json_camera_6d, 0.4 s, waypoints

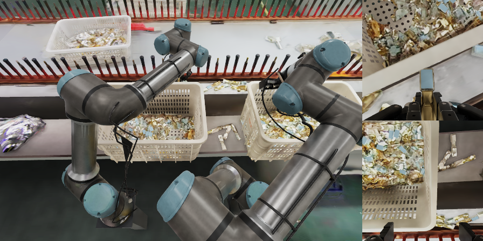R 368 -123 751, 3 10 99, -100 -2 3, 88. L -13 -211 1040, -7 64 76, -91 -35 21, 20. Camera 977, 0 -56 -83
{"right": {"position": [0.368, -0.123, 0.751], "rotation": [-0.022, 0.994, -0.103, -0.999, -0.019, 0.030], "gripper": 0.088}, "left": {"position": [-0.013, -0.211, 1.040], "rotation": [-0.400, 0.681, -0.613, -0.914, -0.348, 0.210], "gripper": 0.020}}

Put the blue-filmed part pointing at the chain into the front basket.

{"right": {"position": [0.368, -0.123, 0.751], "rotation": [-0.022, 0.994, -0.103, -0.999, -0.019, 0.030], "gripper": 0.088}, "left": {"position": [-0.051, -0.261, 0.963], "rotation": [-0.659, 0.576, -0.484, -0.744, -0.592, 0.309], "gripper": 0.000}}
